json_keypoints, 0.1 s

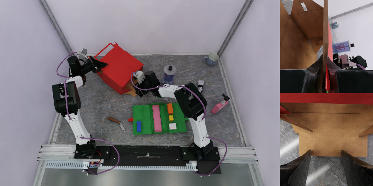R 416 46 23, 45 67 -59, 81 -58 -4, 59. L 519 260 172, 68 -73 -11, -24 -36 90, 2. Camera -153 -5 970, 50 4 -87, 2 -100 -4
{"right": {"points": [362.2, -34.6, 94.7, 383.7, 68.5, 25.0, 447.7, 23.0, 21.8]}, "left": {"points": [437.6, 347.1, 186.0, 516.0, 255.5, 182.6, 521.4, 263.7, 162.4]}}

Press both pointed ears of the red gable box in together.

{"right": {"points": [366.2, -39.3, 134.2, 382.3, 70.4, 68.8, 459.0, 17.8, 65.7]}, "left": {"points": [438.3, 351.0, 186.5, 517.1, 260.1, 182.3, 522.0, 267.3, 164.3]}}
